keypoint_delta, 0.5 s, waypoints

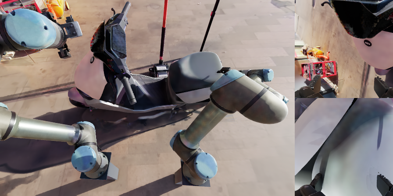R 537 856 742, -47 67 57, -60 -72 36, 88. L -337 358 512, -30 59 75, 23 81 -54, 88. Camera 1568, -1 84 54, 100 1 0

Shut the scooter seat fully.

R502503501494496501502501498 L500500500
